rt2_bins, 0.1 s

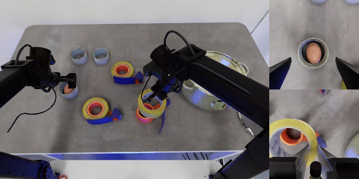R 300 -102 131, 13 11 -99, 65 -76 0, 18. L 362 316 95, 40 1 -92, 3 -100 0, 89. Camera -8 -4 687, 51 1 -86, 2 -100 0

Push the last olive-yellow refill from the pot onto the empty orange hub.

0 128 130 126 128 128 129 255 126 128 130 128 128 128 0
